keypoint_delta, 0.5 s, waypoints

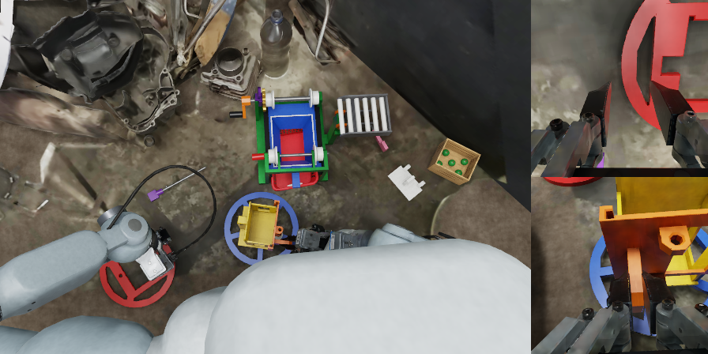R 44 1067 71, -71 70 10, 14 0 99, 10. L -271 1127 65, 0 100 0, -81 0 -58, 32. Camera 1194, 0 98 22, 100 0 0

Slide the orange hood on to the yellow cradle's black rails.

R500514500503500510500500490 L500500500504500503496500497
